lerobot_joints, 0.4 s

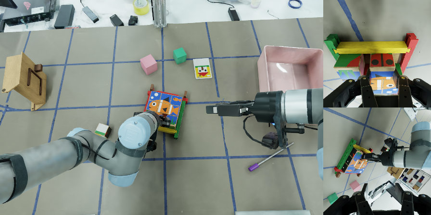R joints 68 -113 133 -104 -34 -222, 401 -152 281, 26 79 -56, -39 62 68, 59. L joints -116 -113 -128 1 96 171, 473 26 56, 49 -13 -86, 26 97 0, 45. Camera 177 -20 801, 41 3 -91, -2 -100 -4
{"right_j1.pos": 67.6, "right_j2.pos": -113.3, "right_j3.pos": 132.7, "right_j4.pos": -104.4, "right_j5.pos": -34.0, "right_j6.pos": -222.0, "right_grip.pos": 68, "left_j1.pos": -115.7, "left_j2.pos": -113.0, "left_j3.pos": -127.7, "left_j4.pos": 0.8, "left_j5.pos": 95.5, "left_j6.pos": 171.1, "left_grip.pos": 51}

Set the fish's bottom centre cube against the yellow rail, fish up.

{"right_j1.pos": 67.6, "right_j2.pos": -113.3, "right_j3.pos": 132.7, "right_j4.pos": -104.4, "right_j5.pos": -34.0, "right_j6.pos": -222.0, "right_grip.pos": 68, "left_j1.pos": -115.8, "left_j2.pos": -113.1, "left_j3.pos": -127.7, "left_j4.pos": 0.9, "left_j5.pos": 95.5, "left_j6.pos": 171.1, "left_grip.pos": 69}
